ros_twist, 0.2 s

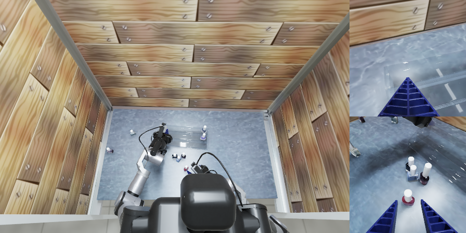R 284 -15 108, 55 59 -60, 73 -68 0, 41. L 546 126 86, 81 -27 -51, -32 -95 0, 0. Camera 34 55 1302, 45 1 -89, -1 -100 -2

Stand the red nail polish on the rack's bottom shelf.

right_twist: {linear: {x: -0.005, y: 0.005, z: -0.007}, angular: {x: 0.00, y: 0.00, z: 0.00}}
right_gripper: {position: 0.042}
left_twist: {linear: {x: 0.000, y: 0.000, z: 0.000}, angular: {x: 0.00, y: 0.00, z: 0.00}}
left_gripper: {position: 0.000}
